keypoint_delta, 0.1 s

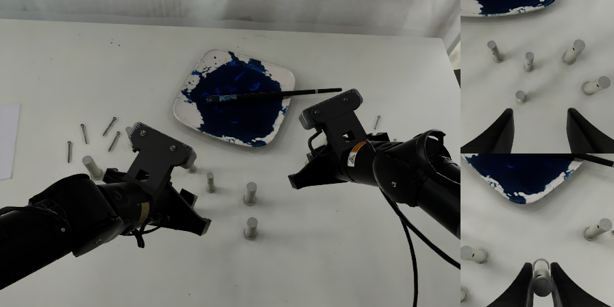R 156 554 306, -22 83 52, 90 -4 44, 13. L -71 542 230, 33 83 45, 86 -7 -50, 40. Camera 716, 1 87 49, 100 -2 0

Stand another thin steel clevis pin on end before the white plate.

R481490490499496500474497493 L470497506495494519499495508
